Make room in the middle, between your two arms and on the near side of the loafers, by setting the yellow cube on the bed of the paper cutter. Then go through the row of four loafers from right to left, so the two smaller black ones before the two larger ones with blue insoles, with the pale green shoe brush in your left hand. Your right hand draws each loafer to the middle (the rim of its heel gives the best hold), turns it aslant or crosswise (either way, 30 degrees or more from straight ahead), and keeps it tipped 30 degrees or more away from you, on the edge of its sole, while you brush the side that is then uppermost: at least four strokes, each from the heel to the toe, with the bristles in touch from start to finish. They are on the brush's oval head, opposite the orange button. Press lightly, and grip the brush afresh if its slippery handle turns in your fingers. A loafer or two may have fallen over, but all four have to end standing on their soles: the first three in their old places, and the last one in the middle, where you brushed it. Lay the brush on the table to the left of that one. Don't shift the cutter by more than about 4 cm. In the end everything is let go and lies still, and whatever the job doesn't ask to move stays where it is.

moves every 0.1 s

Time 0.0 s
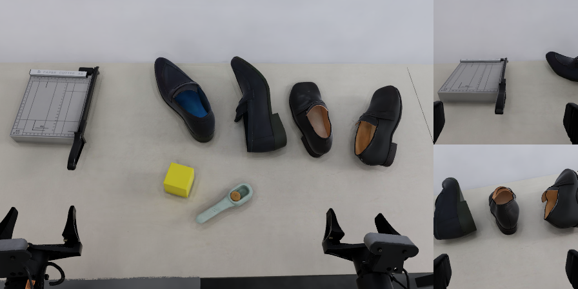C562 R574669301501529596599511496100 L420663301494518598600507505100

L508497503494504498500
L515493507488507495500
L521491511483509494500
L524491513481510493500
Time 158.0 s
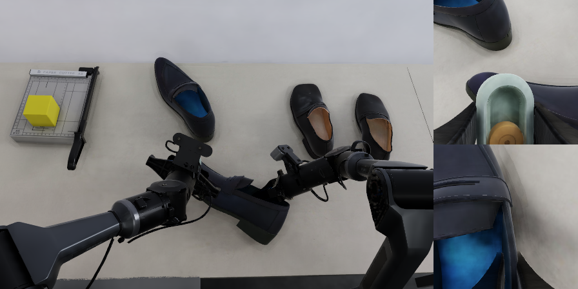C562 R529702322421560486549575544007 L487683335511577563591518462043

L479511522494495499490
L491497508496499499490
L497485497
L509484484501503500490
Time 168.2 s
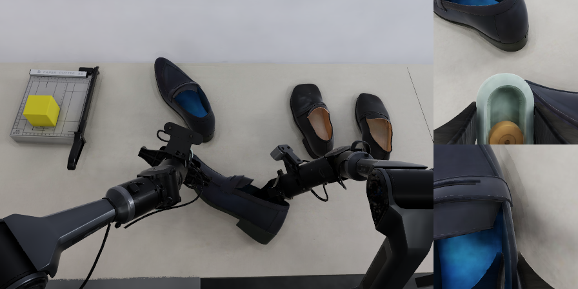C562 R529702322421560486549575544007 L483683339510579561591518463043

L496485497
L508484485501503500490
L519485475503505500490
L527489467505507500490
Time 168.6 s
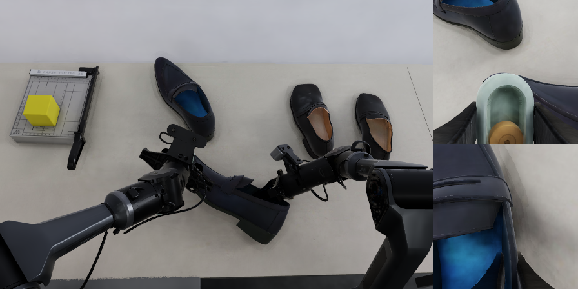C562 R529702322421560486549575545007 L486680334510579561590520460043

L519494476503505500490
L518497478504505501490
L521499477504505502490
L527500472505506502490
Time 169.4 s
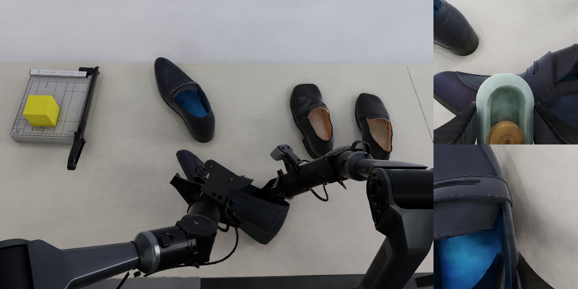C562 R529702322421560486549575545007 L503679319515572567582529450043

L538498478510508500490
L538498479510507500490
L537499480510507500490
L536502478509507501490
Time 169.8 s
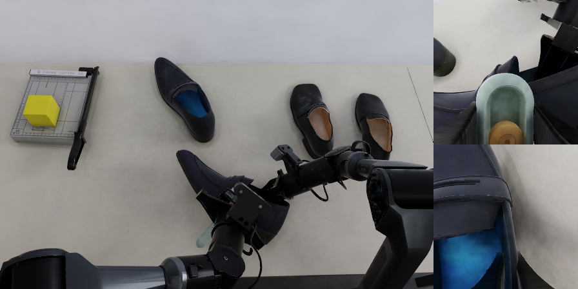C562 R529702322421560486549575545007 L517680312521565573576536446043

L535505477508507502490
L534507476507506502490
L522505485504504502490
L521509487503503503490
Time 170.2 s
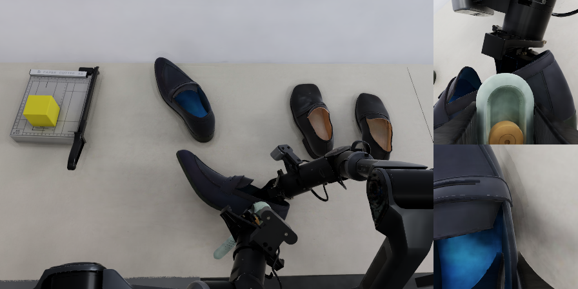C562 R529702322421560486549575545007 L527682305525561575571542443043

L523515487503503505490
L527520485503504507490
L518519492502504505490
L507516503500502502490
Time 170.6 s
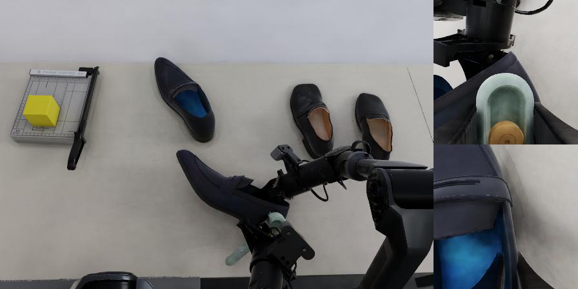C562 R529702322421560486549575545007 L535688301525560576565547441043

L490501515499499497490
L479489523498497492490
L469487531497495492490
L461486537497491493490
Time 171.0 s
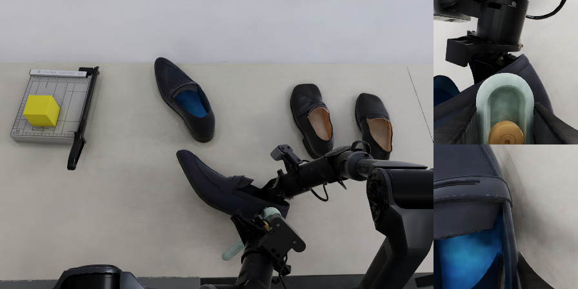C562 R529702322421560486549575545007 L531686305530560574568541439043

L457491538496489496490
L455496535495489498490
L453500530492489500490
L451503524489490500490
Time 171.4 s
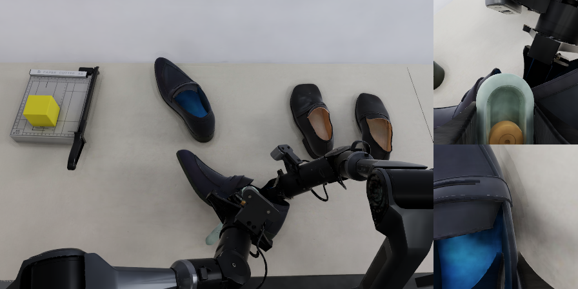C562 R529702322421560486549575545007 L519682315526562574576535445043

L451506521488490501490
L452508520488490501490
L452510521488490501490
L446512525488488502490
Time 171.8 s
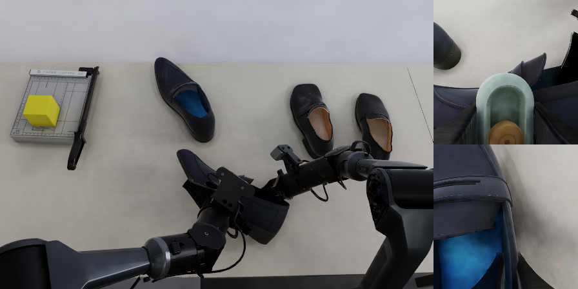C562 R529702322421560486549575544007 L509681319522569569580527447043

L449511527489489501490
L454511527490490500490
L459509529491490499490
L462508531492490498490
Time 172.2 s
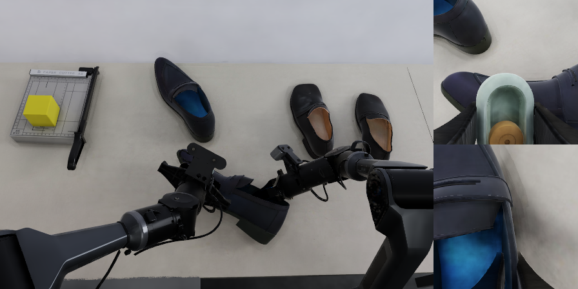C562 R529702322421560486549575544007 L494682330515576564587520455043

L463511532493490498490
L466513533493491498490
L477511522494494499490
L488498508496498499490
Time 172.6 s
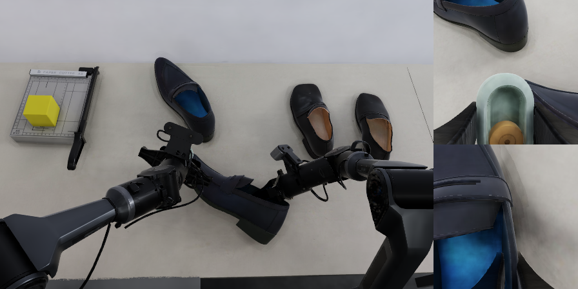C562 R529702322421560486549575544007 L483684339510579561592517463043

L496485497498500500490
L486486488498499497490
L474489482499497494490
L470495479498497493490
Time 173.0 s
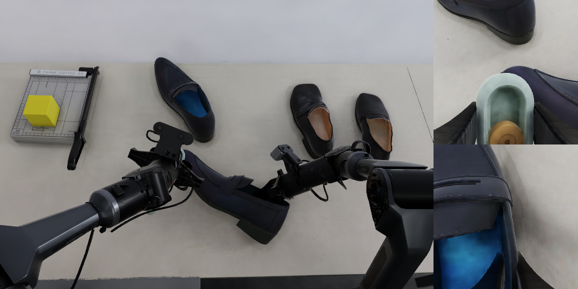C562 R529702322421560486549575545007 L477680335509580559592516464043

L469499478498497492490
L470498478498497490490
L473498480499498491490
L474498480499498491490
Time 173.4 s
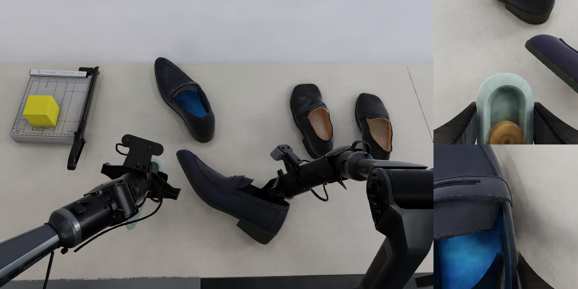C562 R529702322421560486549575545007 L466680328512581557595509469043

L477498482499499491490
L480498484499499492490
L484498486500499493490
L492497492500500494490
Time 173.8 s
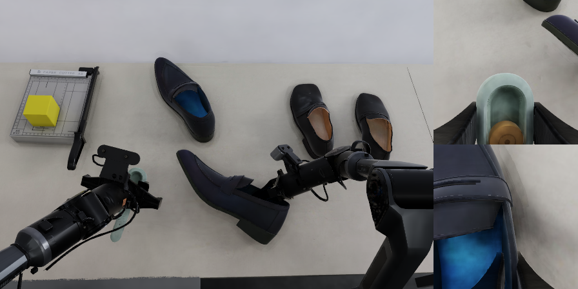C562 R529702322421560486549575545007 L458681322514582556596503471043

L494497494501500494490
L495497495501500494490
L495497495501500495490
L495497496501500495490
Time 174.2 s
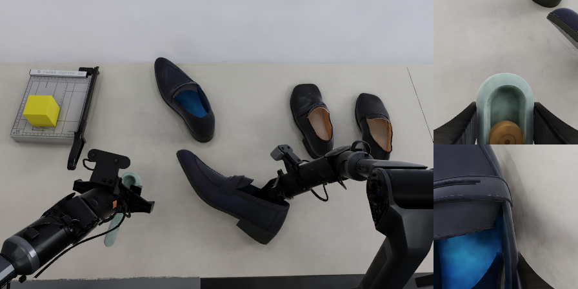C562 R529702322421560486549575545007 L455681320516582555596500471043

L496497496502500495490
L496497497502499495490
L496497497502499496490
L497496498502499496490
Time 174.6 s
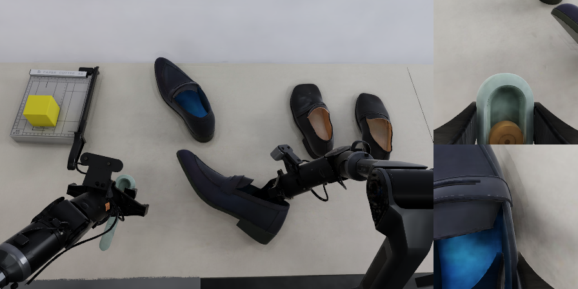C562 R529702322421560486549575545007 L453681318517582555596499472043

L500496500502500496490
L501497501502500496490
L502497502502500497490
L503497502502500497490
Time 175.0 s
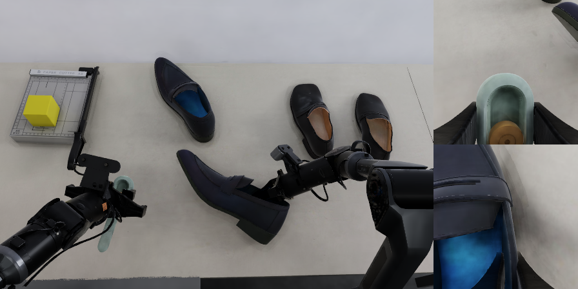C562 R529702322421560486549575545007 L452681317518582555596498472043

L503496502502500497490
L503496502502500497490
L502497502502500498490
L502498502
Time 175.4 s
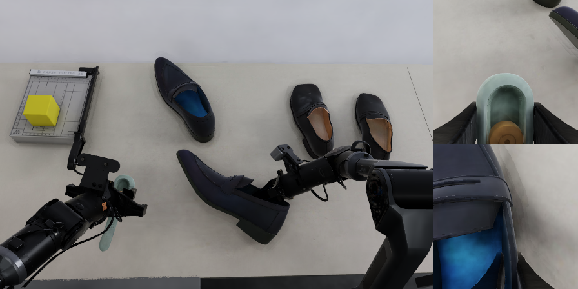C562 R529702322421560486549575545007 L453680318519581556596496472043

hold
hold
hold
hold
R503488499502503493494
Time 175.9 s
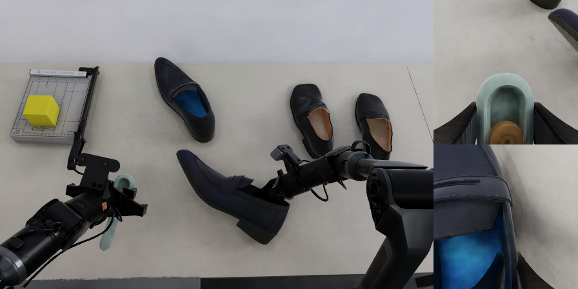C562 R529702322421560486549575545007 L453680318520580556596496472043

R505477498503506486494
R509468498505509482494
R510462501508511482494
R511457503510513485494
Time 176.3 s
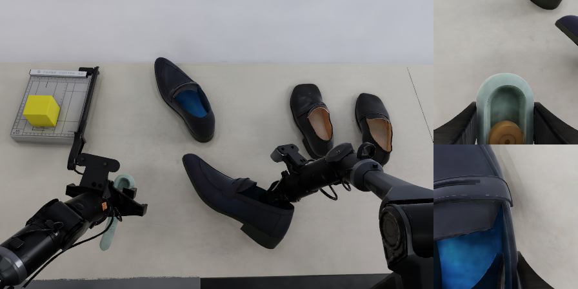C562 R533695319437577494568559544007 L453680318520580556596496472043

R511452506513513486494
R512452508514514488494
R514453511515515488494
R516454516516516490494
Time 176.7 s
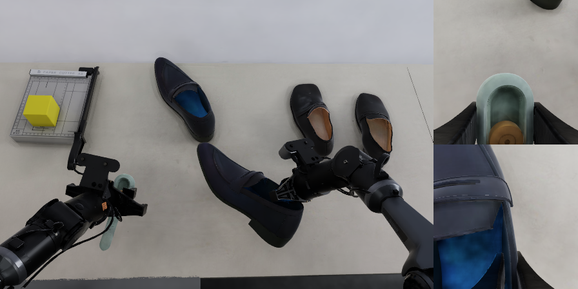C562 R539684317452587510582540540007 L453680318520580556596496472043

R517453522518516491494
R514455536519516492494
R510456549519516493494
R505462548517514496494
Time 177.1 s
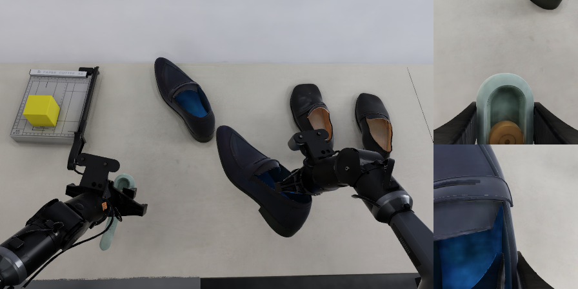C562 R544677322466591523591525533007 L453680318520580556596496472043

R500470551515512497494
R497479555512510497494
R495483559512510497494
R494486562512509498494
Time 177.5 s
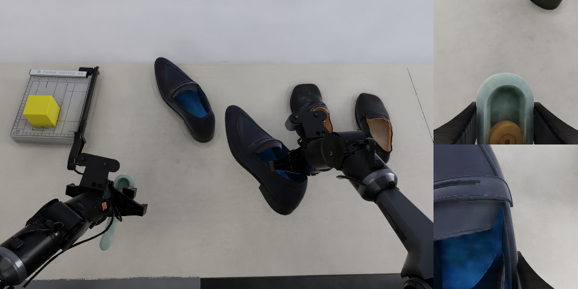C562 R546677335479593531596514523007 L453680318520580556596496472043

R493488563512509498494
R492489562512508499494
R492490561512507499494
R492490561512506499494
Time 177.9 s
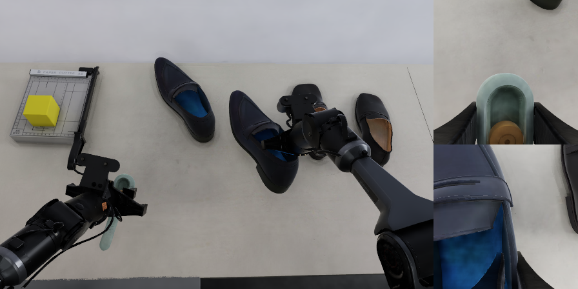C562 R545682349489594534598506517007 L453680318520580556596496472043

R491490560512505499494
R491492560513504499494
R492493559513504499494
R492494560513503499494
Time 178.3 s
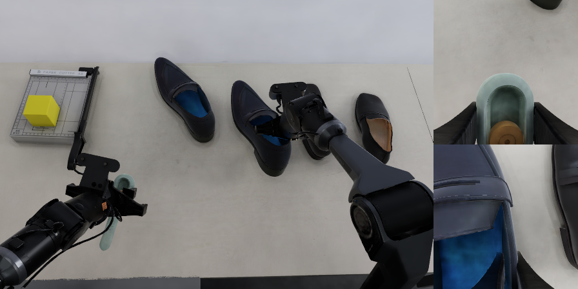C562 R545687361496593535599499513007 L453680318520580556596496472043

R491488547512502501494
R491489546513501502494
R491491547513501501494
R490492549513501501494
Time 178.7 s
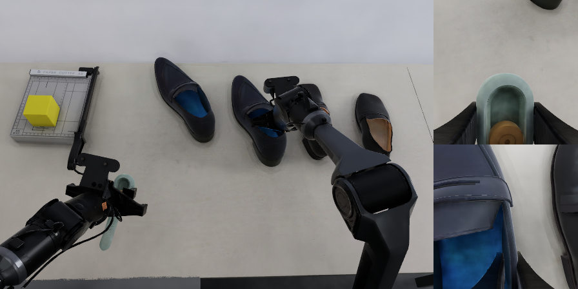C562 R545694372502593537599493511007 L453680318520580556596496472043

R490490546513500501494
R490485537513500503494
R492489529511500503493
R494493522509501503494
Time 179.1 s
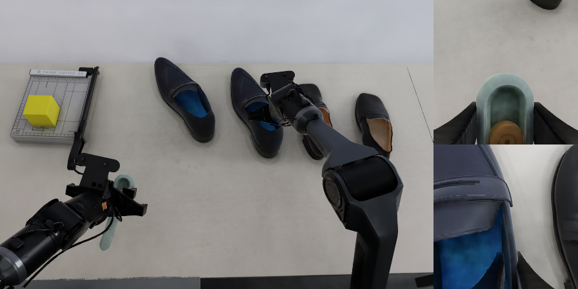C562 R544696378504591542599490511007 L453680318520580556596496472043

R495494519509501503493
R495497517508501504494
R496499515507500504493
R496500513505500503494
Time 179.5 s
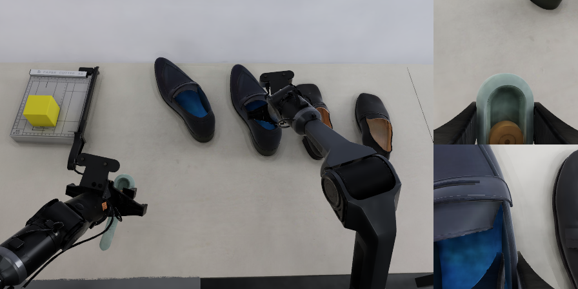C562 R544697380504589545599491510007 L453680318520580556596496472043

R497501512505500503493
R497502511504500503494
R495501510504500503493
R494501509503499503494
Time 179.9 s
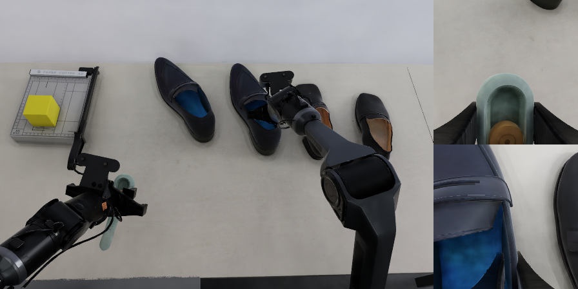C562 R544697381503589546599491510007 L453680318520580556596496472043

R494501509503499503521
R494500509503499503521
R494499509503500503514
R495496508503500503500
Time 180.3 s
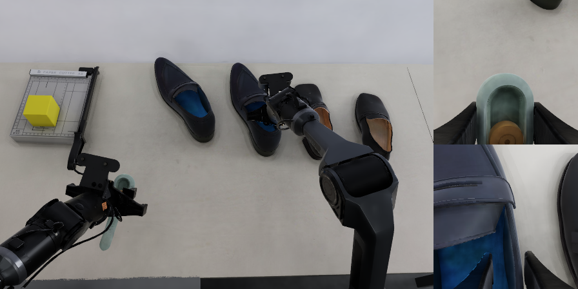C562 R543699381503589546599491510027 L453680318520580556596496472043

R495494508503500503500
R495494508503500503500
R496494507503500502500
R497495505
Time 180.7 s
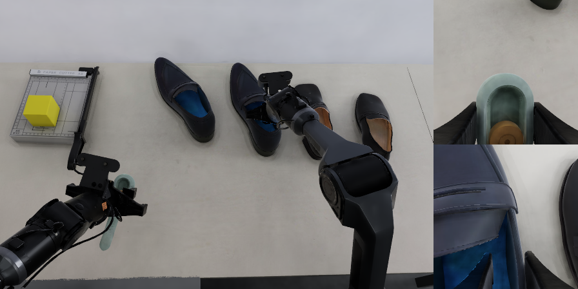C562 R543699382502588547599492510027 L453680318520580556596496472043

R498496503
R499498502
hold
hold
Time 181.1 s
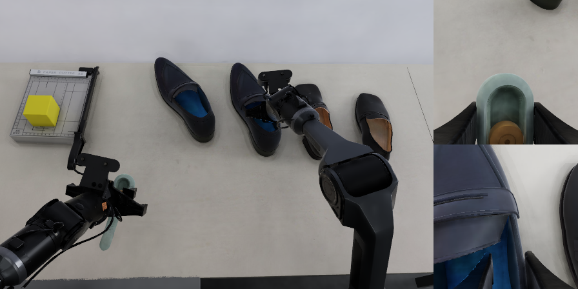C562 R542698383501588548599493510027 L453680318520580556596496472043

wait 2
R500495497
R500489495
R500480491
R500472487
R497467483
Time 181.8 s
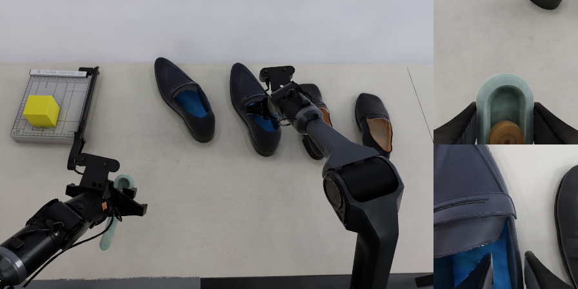C562 R542692382501587550599494509027 L453680318520580556596496472043

R494466481
R477466486498496499500
R461467493498493500500
R454470499499491500500
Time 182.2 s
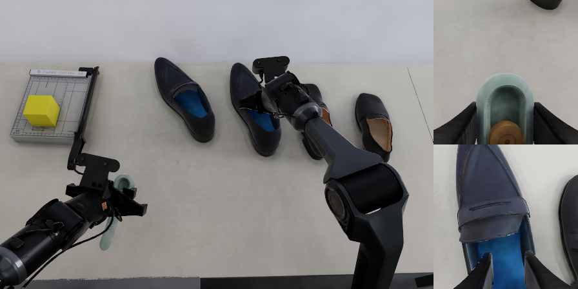C562 R534680380498587550599494514027 L453680318520580556596496472043

R455477502499491500500
R459487502498492499500
R473495500497495498500
R472500499497495498500
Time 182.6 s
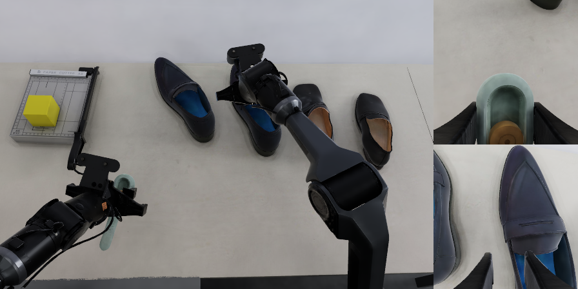C562 R520675381493586550597495522027 L453680318520580556596496472043

R467502500497494499500
R460503501498493499500
R469503498498494499500
R470506499498494499500
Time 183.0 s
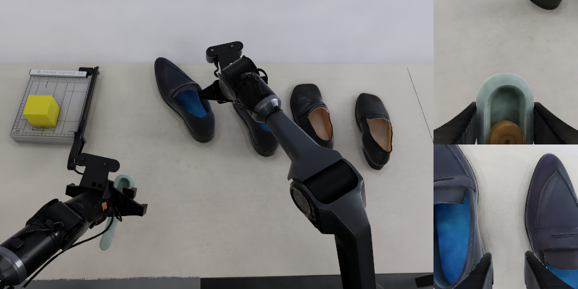C562 R508675382490587549596496528027 L453680318520580556596496472043

R471508501498494499500
R473509502498495499500
R477508500498495499500
R484511500498497498500
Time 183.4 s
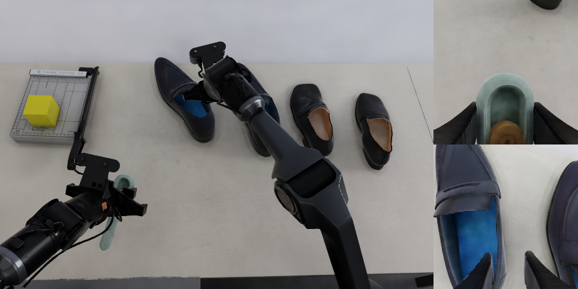C562 R500678383487587548594496533027 L453680318520580556596496472043

R490512501
R495512501
R497511501
R498508501
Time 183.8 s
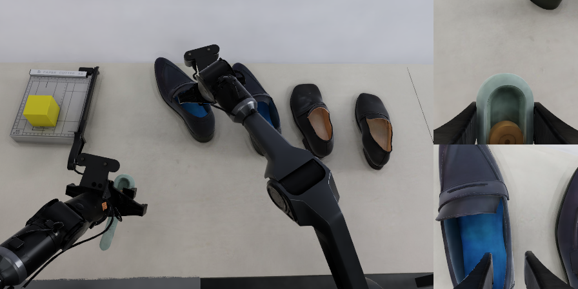C562 R497681384487587547594496534027 L453680318520580556596496472043

R499508501
R499508501
R500509501
R500507500
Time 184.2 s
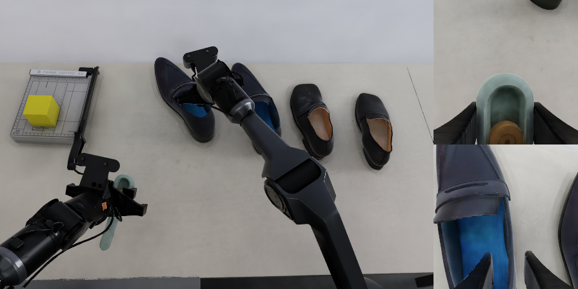C562 R497684385487588546594496534027 L453680318520580556596496472043

R500503500
hold
hold
hold
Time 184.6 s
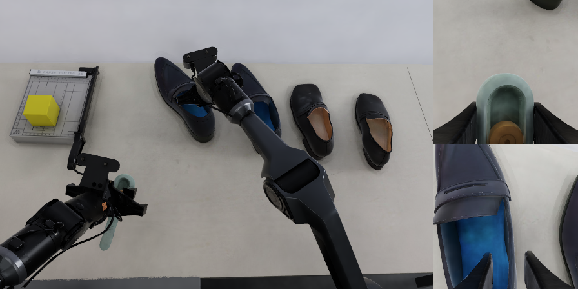C562 R496684386487588547594496534027 L453680318520580556596496472043

R501500498
R501501498
R501501499
R502501499
R502500499
R502500499
hold
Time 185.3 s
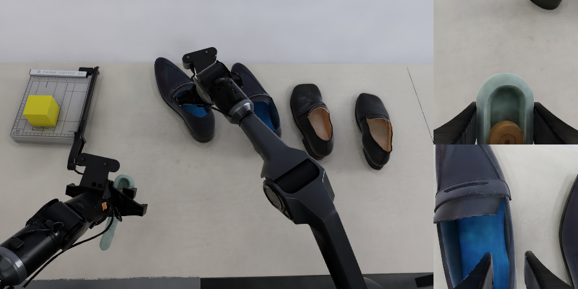C562 R496685385487588546594495534027 L453680318520580556596496472043

hold
hold
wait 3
R501507509502500501500
R502516518504500502500
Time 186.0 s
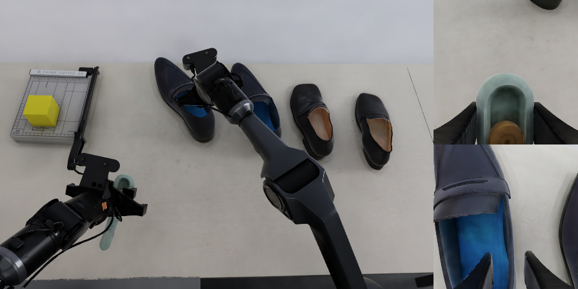C562 R496685386487587547594495534027 L453680318520580556596496472043

R502524521503501502500
R502531520
R501529516
R499522514
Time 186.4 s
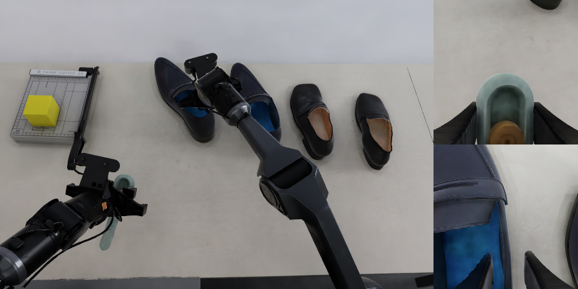C562 R497694390488588547594495534027 L453680318520580556596496472043

R499514511
R499510508501500501500
R498507504
R497505501500499500500
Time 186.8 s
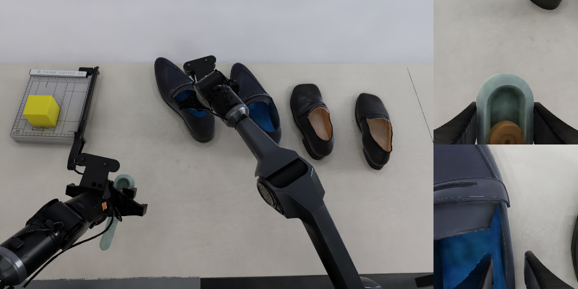C562 R496697391487587547594495534027 L453680318520580556596496472043

R497504501500499500473
R498504501500499500473
R498504501500499500488
R499504501500500500493
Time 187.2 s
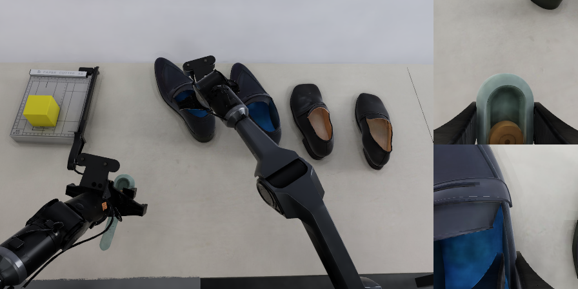C562 R496697391487587547594495534007 L453680318520580556596496472043

R499504501500500500494
R499504501500500500494
R499501501
R499498501
R499492501
R499487501
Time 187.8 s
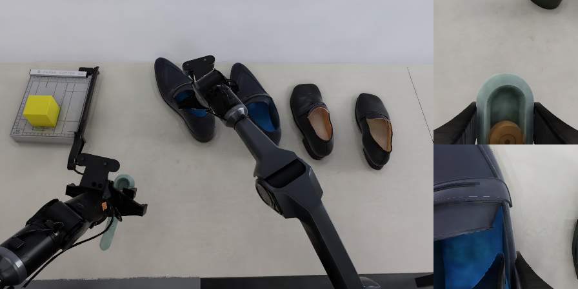C562 R496697391488588547594495534007 L453680318520580556596496472043

R500481501
R500475500
R500476500
R499479502502499502494
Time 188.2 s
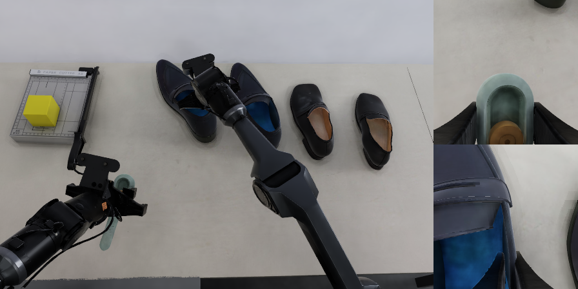C562 R497696390491589544594493534007 L453680318520580556596496472043

R497480504503499504494
R496481505504499504494
R496481505504500504494
R496481505504500504494
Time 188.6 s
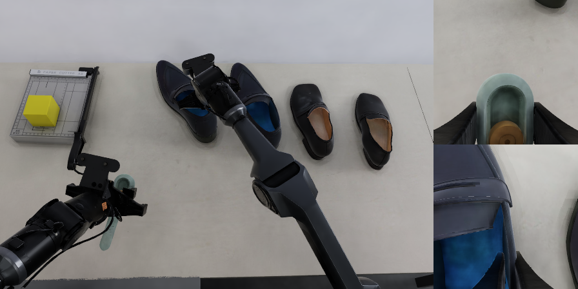C562 R497695389491590543594493535007 L453680318520580556596496472043

R496482505504500504494
R497485505504500504494
R498488504503500503494
R499490504503500502494
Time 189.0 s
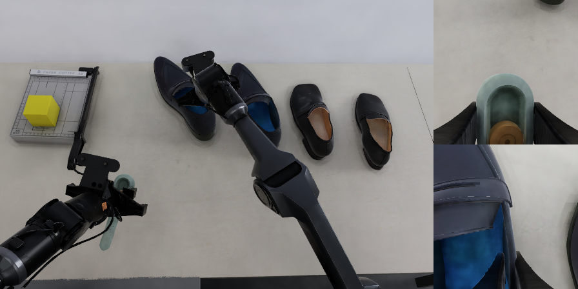C562 R496693390488589545594495535007 L453680318520580556596496472043

R500493503
R500496502
R500498501
hold
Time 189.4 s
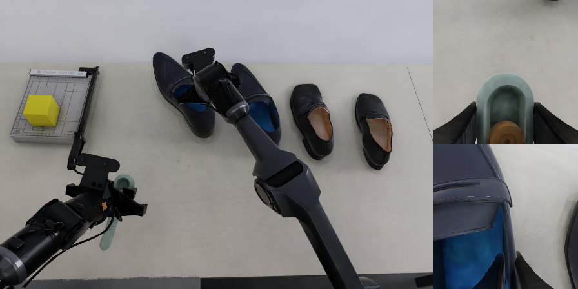C562 R495691391487588546594495535007 L453680318520580556596496472043

R501502500
hold
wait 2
R504488493
R508475487
